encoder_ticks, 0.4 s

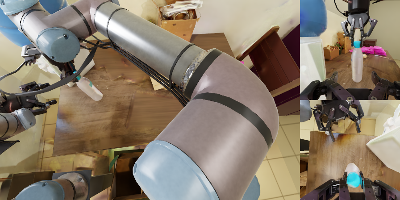R joints 132 -60 68 -98 -90 125, 434 254 215, 0 -1 -100, 99 12 0, 33. L joints 116 -73 140 -158 -166 -91, 396 365 151, 43 -87 -25, -89 -45 1, 88. Camera 68 0 747, 41 -8 -91, -9 -100 4
3545,1363,2826,930,1026,3472,33,3366,1221,3639,248,161,1012,88

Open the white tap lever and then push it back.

3546,1363,2826,929,1025,3472,70,3366,1221,3639,248,161,1011,88
